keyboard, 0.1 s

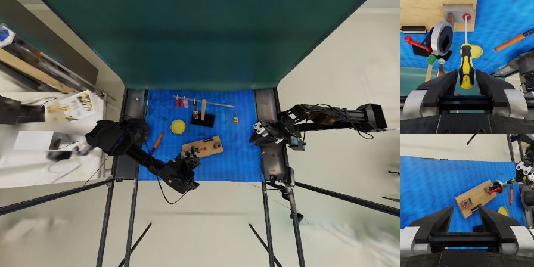R 260 531 64, -55 69 -47, -83 -52 21, 44. L -85 606 11, -15 82 55, -97 0 -26, 28. Camera 802, 0 98 20, 100 0 0

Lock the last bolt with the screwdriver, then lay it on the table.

L> r1 e1 x14
